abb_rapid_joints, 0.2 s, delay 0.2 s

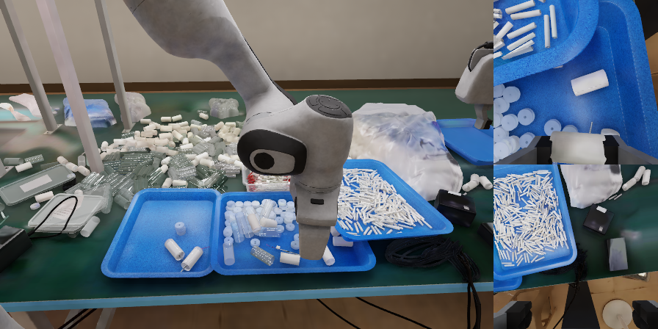R joints 1 -38 0 -159 0 120 46, 324 -391 302, -3 0 -100, 0 -100 0, 78. L joints -22 34 -34 -124 49 148 43, 289 -71 66, 11 0 -99, -99 6 -11, 35. Camera -168 14 498, 85 7 -52, 8 -100 0
T_ROB_R: MoveAbsJ [1.1,-37.9,0.4,-159.2,0.2,119.6,46.0], vmax, fine, tool0;
T_ROB_R: g_MoveTo 78.0;
T_ROB_L: MoveAbsJ [-22.4,34.2,-34.4,-124.4,49.2,148.0,43.4], vmax, fine, tool0;
T_ROB_L: g_MoveTo 34.6;

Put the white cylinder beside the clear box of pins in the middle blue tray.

T_ROB_L: MoveAbsJ [-24.6,40.5,-32.1,-119.9,52.0,149.0,42.3], vmax, fine, tool0;
T_ROB_L: g_MoveTo 33.5;
